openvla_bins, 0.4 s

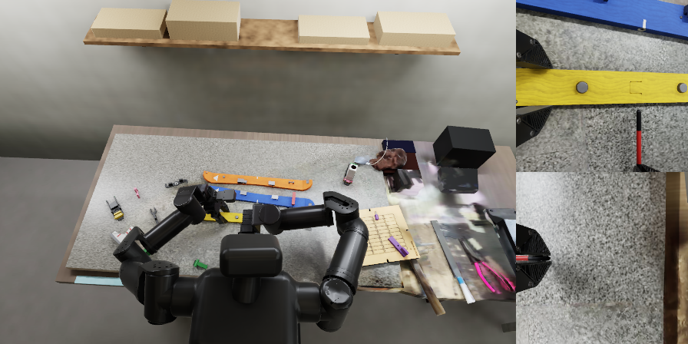R -29 302 1354, 1 46 89, -100 -5 4, 6. L -148 204 1436, 34 51 79, -7 85 -52, 44. Camera 1344, 0 -53 -85

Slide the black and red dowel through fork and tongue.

128 132 141 130 128 128 0 128 128 128 128 128 128 0
